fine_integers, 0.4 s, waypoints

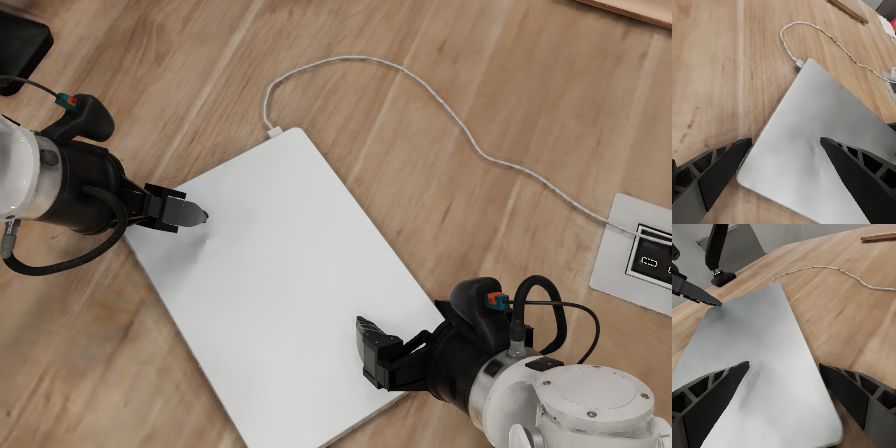R 478 21 26, 41 68 -61, 68 -67 -29, 81. L 487 284 32, 47 -40 -79, -7 -90 42, 81. Camera 178 -42 759, 44 20 -88, 41 -91 0
47811,2106,2565,-22735,-7764,-9031,8120,48738,28425,3165,26140,552,6733,8120

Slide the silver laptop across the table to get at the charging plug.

43550,69,2152,-22666,-7856,-8811,8065,44277,25005,3215,26358,2846,4560,8120
